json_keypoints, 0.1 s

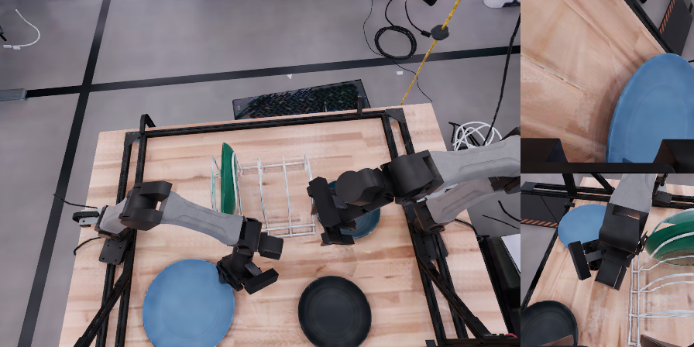R -71 -134 258, -16 72 -67, 98 21 -1, 74. L -143 125 22, -57 27 -78, -43 71 56, 32. Camera -298 -56 1028, 43 7 -90, 0 -100 -8
{"right": {"points": [-51.0, -220.4, 339.1, -116.7, -143.8, 258.9, -24.8, -123.7, 258.0]}, "left": {"points": [-74.4, 93.4, 115.6, -154.0, 143.6, 36.9, -131.6, 107.1, 7.9]}}

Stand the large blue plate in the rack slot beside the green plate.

{"right": {"points": [-51.0, -220.3, 339.0, -116.6, -143.9, 258.7, -24.8, -123.8, 257.8]}, "left": {"points": [-86.4, 104.5, 118.5, -166.9, 155.6, 41.1, -144.6, 119.4, 11.4]}}
